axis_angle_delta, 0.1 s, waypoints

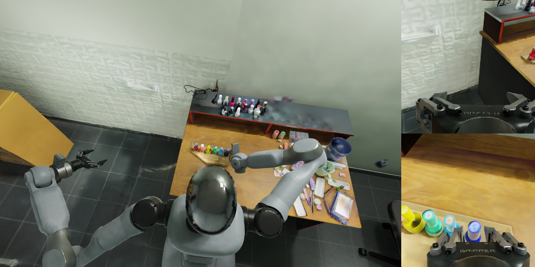R 506 -130 64, 62 11 -78, 17 -99 0, 36. L 302 586 280, 70 -40 -59, -49 -87 1, 102. Camera -145 31 1321, 52 2 -85, 8 -100 2

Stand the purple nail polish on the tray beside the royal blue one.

right position: -0.1 -0.1 0.9; rotation: -0.86 0.50 -0.11 0.4; gripper: 3.7
